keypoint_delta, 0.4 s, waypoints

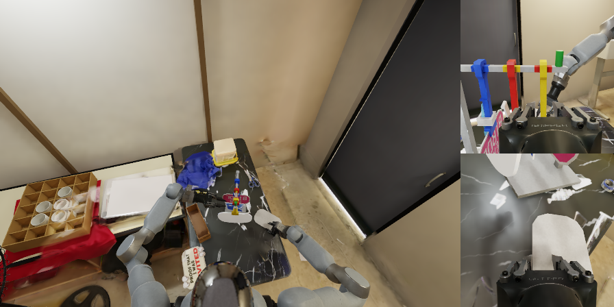R 262 1383 563, -37 78 50, 55 -25 80, 35. L -25 1101 584, 96 27 -7, -7 -1 -100, 31. Camera 1398, 1 75 66, 100 -1 0

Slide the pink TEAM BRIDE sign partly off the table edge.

R512504504507502500501505493 L500500500500500495501500504
